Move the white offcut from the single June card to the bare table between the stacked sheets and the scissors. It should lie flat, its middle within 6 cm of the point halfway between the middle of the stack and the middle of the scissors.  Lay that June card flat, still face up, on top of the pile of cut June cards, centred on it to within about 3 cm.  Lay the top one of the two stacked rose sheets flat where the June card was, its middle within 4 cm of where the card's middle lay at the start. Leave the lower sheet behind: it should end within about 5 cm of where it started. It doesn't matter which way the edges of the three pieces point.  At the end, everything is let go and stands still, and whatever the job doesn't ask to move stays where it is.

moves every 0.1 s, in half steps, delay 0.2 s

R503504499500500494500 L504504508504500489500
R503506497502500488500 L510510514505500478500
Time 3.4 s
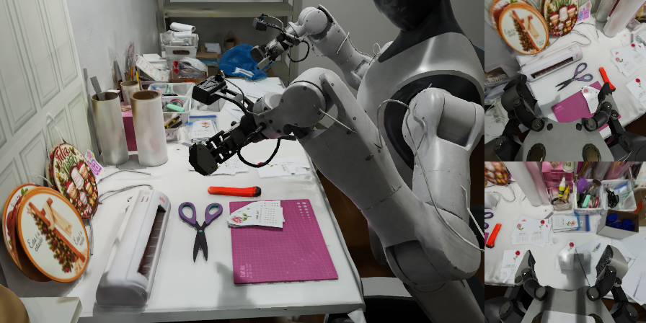C529 R506596595419558491489500599121e613608620 L479594427428560535543500590121e575606371

R505506497502500486500e512436523 L517514525504498476500e494440479
R505506497503500484500e514430521 L522520536506498475500e497436478
R507510504507502485500 L529528541502498475493
R507510498504502487500 L530532550504498476493
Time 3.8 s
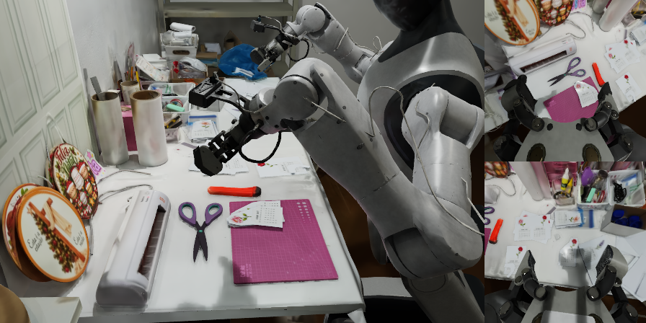C529 R507598593425566491488501599121e613602622 L483598433439570538542488590121e572600370

R506506496502502492500e500474506 L523520539502500486495
R505506491501500492500e503472505 L524520542502500486495e490472497
R510514495504500489500 L530526550504498480500e483470501
R506510494502500492500 L522522535501498485500
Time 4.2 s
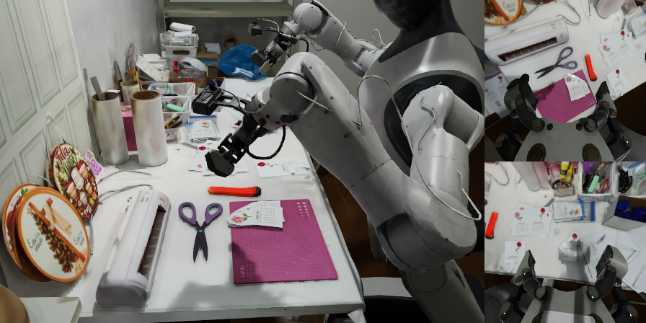C529 R509601591431572492489500599121e612597623 L488603442449577539538479590113e569596370

R508512490501500492500 L525522540501500485500
R511518487502500488500e493486502 L532528550502498480500
R506514487501500492500e499478504 L524520542503500484500e481484506
R509512490502500492500 L524520543502498486493e481478506
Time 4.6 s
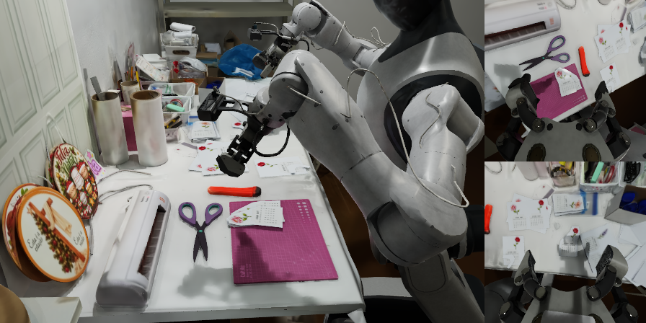C529 R511605589438578493488500599121e610595623 L495610451460583539532472591111e564593372

R513518487504500489500 L528528543500494481493
R509516486501500492500 L525522540501500485500
R507516483501498492500e497486501 L524520542502498486500
R512522483502500488500e497476503 L530528550502494480500e469488519
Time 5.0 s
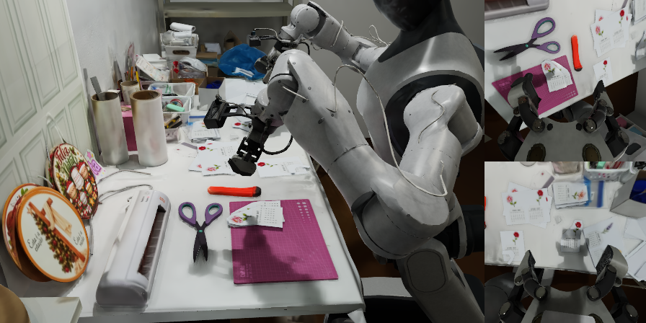C529 R513609587443582494488499599121e609593624 L500614459469587539525468591105e559592375

R509512492502500492500 L526524542501498484500e477480513
R509512490502500492500 L524522537499498485493
R513520487502500488500 L528528545500496481493
R509512490501500492500 L521518534500496487500
